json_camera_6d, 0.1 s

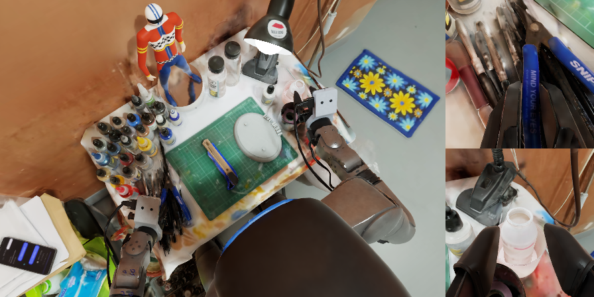R 207 -145 708, -22 -84 50, 97 -22 5, 38. L -157 142 708, 12 -47 87, 99 16 -5, 14. Camera 739, 0 -25 -97
{"right": {"position": [0.207, -0.145, 0.708], "rotation": [-0.066, -0.500, -0.863, 0.974, -0.220, 0.053], "gripper": 0.038}, "left": {"position": [-0.157, 0.142, 0.708], "rotation": [0.115, -0.866, -0.487, 0.986, 0.159, -0.049], "gripper": 0.014}}

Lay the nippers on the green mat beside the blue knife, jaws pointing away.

{"right": {"position": [0.215, -0.140, 0.697], "rotation": [-0.066, -0.499, -0.864, 0.972, -0.226, 0.057], "gripper": 0.038}, "left": {"position": [-0.148, 0.126, 0.689], "rotation": [0.028, -0.858, -0.512, 0.999, 0.044, -0.018], "gripper": 0.000}}
